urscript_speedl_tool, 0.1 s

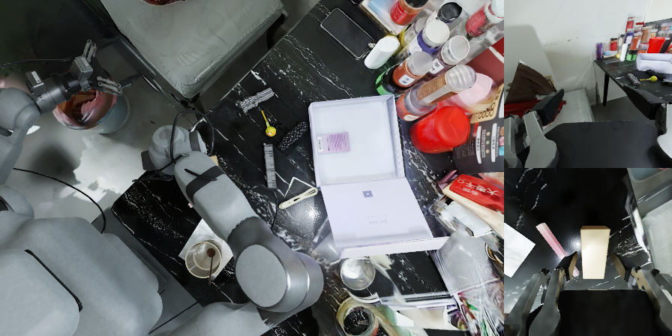R -141 1168 118, 9 100 2, -21 0 98, 66. L -297 1047 380, 81 28 51, 53 1 -85, 100. Camera 1197, 0 100 10, 100 0 0

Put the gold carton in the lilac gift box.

speedl(in_tool([0.000, -0.002, 0.005, 0.00, 0.00, 0.00]), a=5) # right
rq_move(86) # right
speedl(in_tool([0.000, 0.000, 0.000, 0.00, 0.00, 0.00]), a=5) # left
rq_move(0) # left
